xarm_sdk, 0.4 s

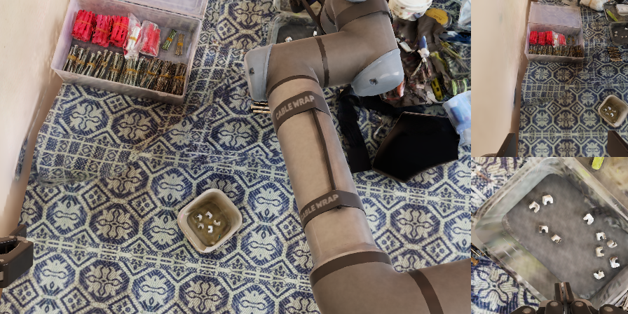R 800 -97 47, 0 0 -100, 72 -69 0, 5. L 373 304 449, 48 0 -88, 0 -100 1, 87. Camera 336 11 1161, 22 3 -98, 15 -99 0
right.set_servo_cartesian([799.9, -96.9, 46.9, 180.0, 0.4, 46.4])
right.set_gripper_position(49)
left.set_servo_cartesian([373.0, 304.2, 448.7, 179.5, -28.7, 0.5])
left.set_gripper_position(846)

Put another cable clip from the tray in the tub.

right.set_servo_cartesian([681.1, -40.8, 81.4, 179.9, 0.0, 46.4])
right.set_gripper_position(0)
